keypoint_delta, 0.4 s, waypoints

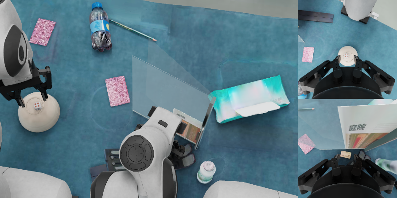R 42 1179 336, 20 91 35, 86 1 -51, 52. L -301 1115 426, 7 96 -29, -95 -2 -31, 48. Camera 1219, 0 93 36, 100 0 0

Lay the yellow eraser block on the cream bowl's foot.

R498515510507501497499500501 L501519496511501501502498499
